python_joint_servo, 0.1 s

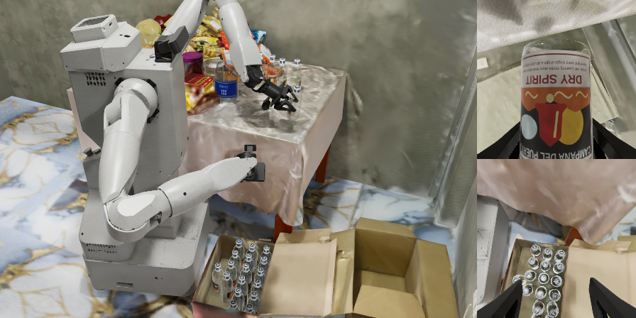R joints -35 -72 46 123 -33 -29 54, 434 -160 701, 5 68 -73, 100 1 7, 58. L joints -34 149 27 -129 -45 6 48, 581 153 849, 84 4 -55, 17 93 33, 54. Camera 525 -1473 1678, -9 82 -56, 99 11 0
right.servo_j([-0.612, -1.265, 0.805, 2.155, -0.574, -0.504, 0.936])
right.gripper.move(0.058)
left.servo_j([-0.586, 2.606, 0.476, -2.245, -0.789, 0.102, 0.837])
left.gripper.move(0.054)

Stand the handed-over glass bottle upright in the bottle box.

right.servo_j([-0.645, -1.267, 0.774, 2.138, -0.597, -0.513, 0.955])
left.servo_j([-0.591, 2.636, 0.496, -2.251, -0.808, 0.076, 0.803])
left.gripper.move(0.013)
